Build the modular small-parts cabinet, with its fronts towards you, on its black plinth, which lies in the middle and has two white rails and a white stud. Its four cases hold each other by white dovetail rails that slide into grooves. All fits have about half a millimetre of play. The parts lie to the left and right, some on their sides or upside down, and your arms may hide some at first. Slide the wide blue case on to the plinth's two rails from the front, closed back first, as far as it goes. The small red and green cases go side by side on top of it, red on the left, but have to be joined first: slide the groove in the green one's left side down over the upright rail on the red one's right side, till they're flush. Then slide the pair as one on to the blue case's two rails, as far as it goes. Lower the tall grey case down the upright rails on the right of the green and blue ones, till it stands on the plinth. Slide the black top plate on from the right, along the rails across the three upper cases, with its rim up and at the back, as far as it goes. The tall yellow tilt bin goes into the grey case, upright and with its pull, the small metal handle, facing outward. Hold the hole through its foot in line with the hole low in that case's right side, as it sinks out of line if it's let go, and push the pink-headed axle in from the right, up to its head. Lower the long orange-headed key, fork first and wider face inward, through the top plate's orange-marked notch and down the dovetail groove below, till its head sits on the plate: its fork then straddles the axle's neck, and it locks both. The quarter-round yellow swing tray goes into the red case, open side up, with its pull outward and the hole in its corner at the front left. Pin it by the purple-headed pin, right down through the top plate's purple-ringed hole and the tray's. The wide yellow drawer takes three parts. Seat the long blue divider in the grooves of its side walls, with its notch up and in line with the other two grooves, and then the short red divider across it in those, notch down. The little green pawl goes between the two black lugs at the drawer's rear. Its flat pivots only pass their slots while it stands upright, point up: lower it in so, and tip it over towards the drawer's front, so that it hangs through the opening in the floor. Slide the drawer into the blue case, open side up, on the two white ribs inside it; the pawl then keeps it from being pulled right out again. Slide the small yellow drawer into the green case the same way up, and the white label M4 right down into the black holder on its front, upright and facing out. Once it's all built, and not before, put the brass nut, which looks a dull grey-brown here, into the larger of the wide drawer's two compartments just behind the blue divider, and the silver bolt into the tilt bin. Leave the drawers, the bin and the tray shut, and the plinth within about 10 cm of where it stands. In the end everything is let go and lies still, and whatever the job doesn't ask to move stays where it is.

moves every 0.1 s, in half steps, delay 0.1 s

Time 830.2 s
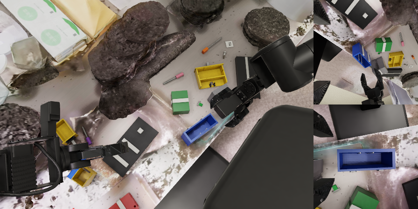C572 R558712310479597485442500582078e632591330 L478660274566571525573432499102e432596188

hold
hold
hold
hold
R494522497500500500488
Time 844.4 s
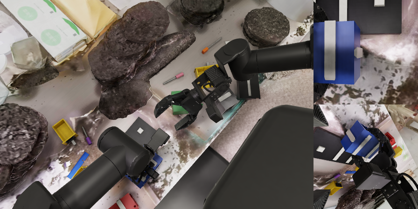C572 R503704297429550451433429524108e615626323 L488734264500600500578500438088e449620221

R503536500
R501536501
R501528501497500500500
R501524499
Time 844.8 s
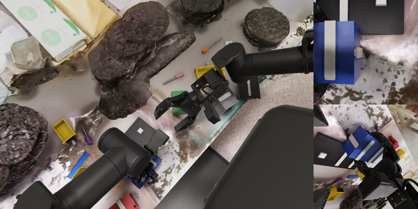C572 R503710297429549449433430525108e612630322 L488735264500600500578500438088e449620221

R503522500
R501518499
R501516499
R501516499
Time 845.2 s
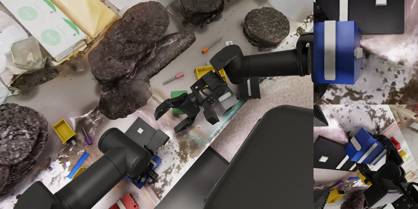C572 R503714297429549449433430526108e609632321 L488735264500600500578500438088e449620221

R503516500
R503510500
R501504499
hold
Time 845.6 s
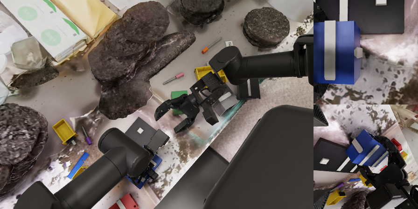C572 R503716297429549449433430526108e608633321 L488735264500600500578500438088e449620221

hold
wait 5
L500500500500502500507
L501498499
L497502503
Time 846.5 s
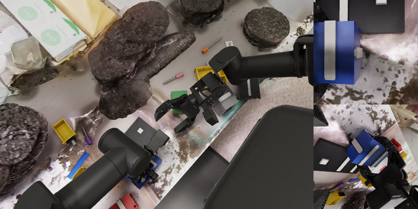C572 R503716297429549449433430526108e608633321 L488735264500600500578500437088e449620221

L494506506
L492504506
L492500506
L490502504
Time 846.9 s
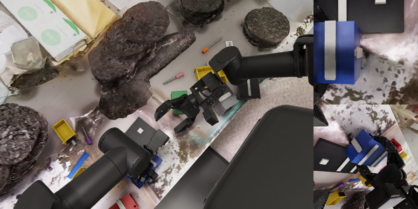C572 R503716297429549449433430526108e608633321 L488735264501600500578499437088e449620222

L492502503
L494500503
L494500506
L490502507
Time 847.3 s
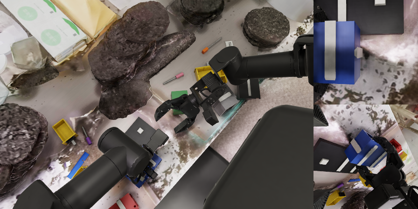C572 R503716297429549449433430526108e608633321 L488735265501600500578499437088e449620222

L486502506
L483502509
L479502510
L475502515
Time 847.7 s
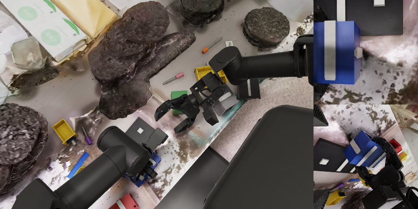C572 R503716297429549449433430526108e608633321 L488736265502600499577498437089e449619223

L473500516
L476500513
L482500510
L483500509
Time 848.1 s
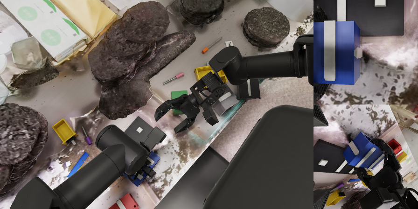C572 R503716297429549449433430526108e608633321 L486736266502600499577498437089e449619223

L483500509
L485500510
L485500510
L483500509
L483500509
L485500510
L485500510
L483500509
L483500509
L485500510
L489500506
L493500502
L494500500
L499500496500500500500
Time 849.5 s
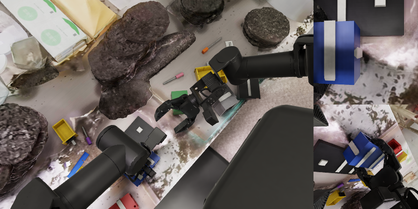C572 R503716297429549449433430526108e608633321 L486736266501600500577499437089e449619223

L504498493
L504498493
L504500496
hold
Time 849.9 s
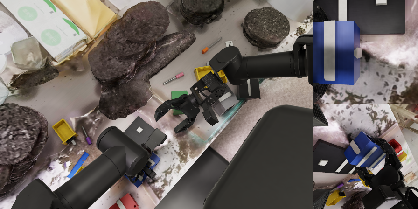C572 R503716297429549449433430526108e608633321 L486736265501600500577499437089e449619222

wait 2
L499500501
L497500503
L496500504
L494500503
L493502504
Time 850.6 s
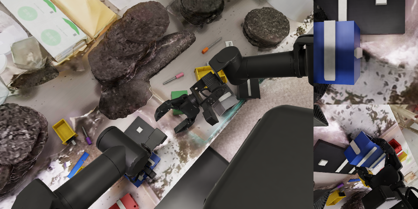C572 R503716297429549449433430526108e608633321 L486736265501600499577498437089e449619222

L492502506
L489502509
L486500512
L486500509
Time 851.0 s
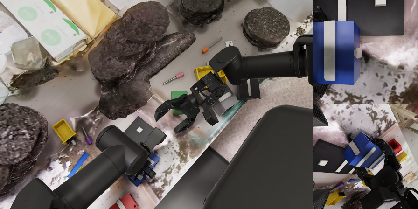C572 R503716297429549449433430526108e608633321 L486736266502600499577498437089e449619223

L490500504
L496500501
hold
hold
hold
L496500501
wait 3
L490500507500500500509
L482500513
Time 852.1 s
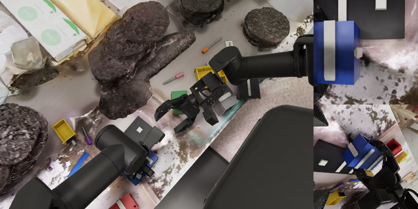C572 R503716297429549449433430526108e608633321 L485736267502600499577498437089e448618223

L478502517
L482502513
L485500510
L487500510
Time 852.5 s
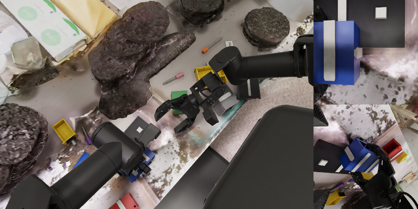C572 R503716297429549449433430526108e608633321 L481736269502600499577498437089e448617225

L487500510
L487500510
L489500509
L493500504
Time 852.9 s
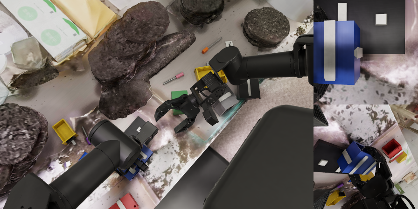C572 R503716297429549449433430526108e608633321 L479736271501600499577498437089e448616225

hold
hold
hold
L500500500500502500514
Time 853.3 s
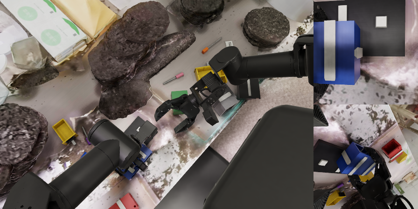C572 R503716297429549449433430526108e608633321 L479736272501600499577499437089e448616226

L500500500500502500505
hold
hold
hold
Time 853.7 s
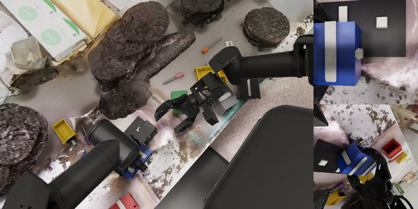C572 R503716297429549449433430526108e608633321 L478736272501600499577499436094e448616226

hold
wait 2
L492500509
L480500517
L469500523
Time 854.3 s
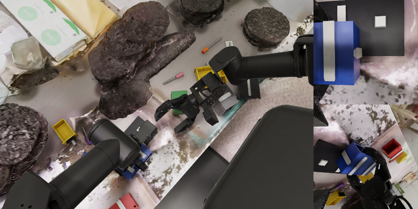C572 R503716297429549449433430526108e608633321 L478736273502600499577498436094e448615226

L468500522
L478500515
L480500512
L482500510
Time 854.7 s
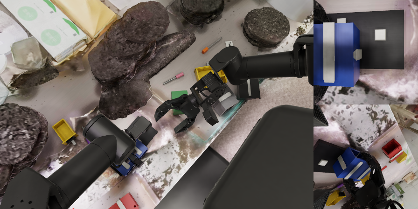C572 R503716297429549449433430526108e608633321 L474736276502600499577498436094e448614228

L479500513e501506496
L482500513e501508496
L490500507
L490500504
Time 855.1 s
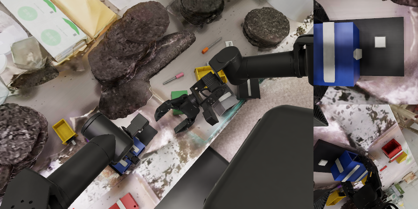C572 R503716297429549449433430526108e608633321 L471736278502600499577498436094e449614228

L489500506
L487500507
L487500507
L490500504
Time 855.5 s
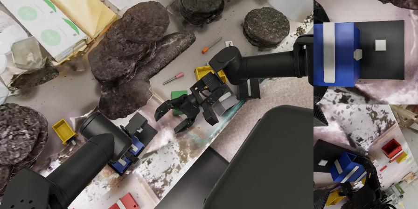C572 R503716297429549449433430526108e608633321 L470736279502600499577498436094e449614228

L494500503
L494500503
L496500501
L494500500
L494500500
L496500501
L496500501
L494500500
L494500500
L496500501
L496500501
L494500500
L494500500500498500508
L496500501500498500508
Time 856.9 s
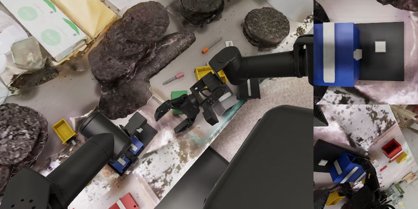C572 R503716297429549449433430526108e608633321 L470736279502600499577498436095e449614228

L496500501500500500507
L496500501
L494500500
L496500499
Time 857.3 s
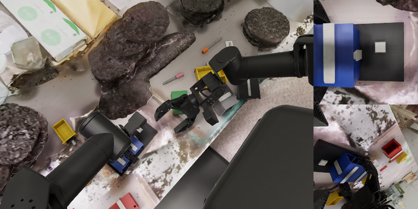C572 R503716297429549449433430526108e608633321 L470736279502600499577498436102e449614228

hold
L494486500
L494472500
L494440503
L496416504
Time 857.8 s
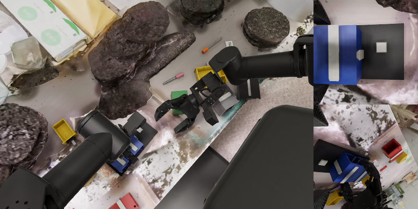C572 R503716297429549449433430526108e608633321 L470730278502600498577497436102e447611228

L496442510
L496480510
hold
hold
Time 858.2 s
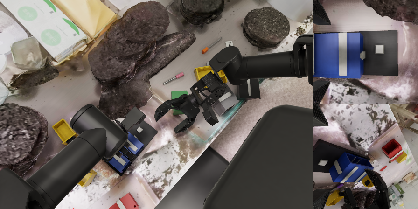C572 R503716297429549449433430526108e608633321 L469723280502600499577498436102e443606225

L500486472500502500500
L501472445500506500500
L499468438499506501500
L500476436500508503500
L503482431501508501500
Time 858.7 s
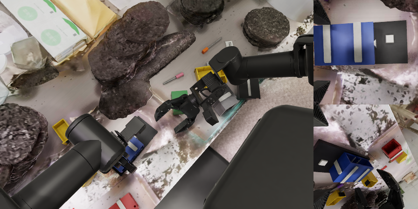C572 R503716297429549449433430526108e608633321 L469718268501600500574499432102e439603218

L503486428500508500500
L502492429500508500500
L502498429500510500500
L503500428500508500500
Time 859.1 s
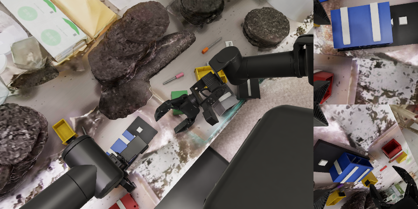C572 R503716297429549449433430526108e608633321 L470716254501600500569499428102e435601208

L503506428500508500500
L503512431500508500500
L503512433499508501500
L502506458
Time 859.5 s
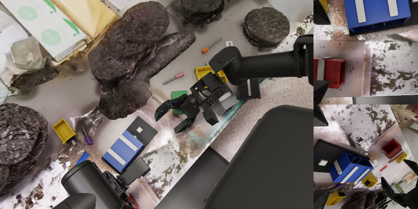C572 R503716297429549449433430526108e608633321 L470718240500600500565500424102e433600199

L504510467500504500500
L500514472
L501516465500502500500
L501514476
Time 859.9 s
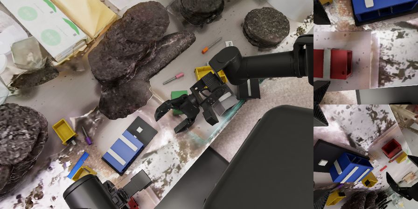C572 R503716297429549449433430526108e608633321 L470720234500600500563500422102e433599195

L502510477499502499500
L503508483
L501508484499502501500
L500508486
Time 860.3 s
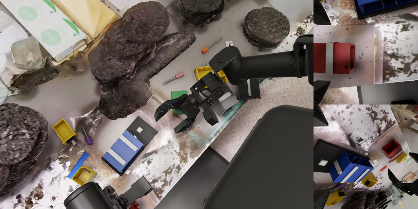C572 R503716297429549449433430526108e608633321 L471722231500600500562500422102e433600193

L501508484
L501506487
L501504493
hold
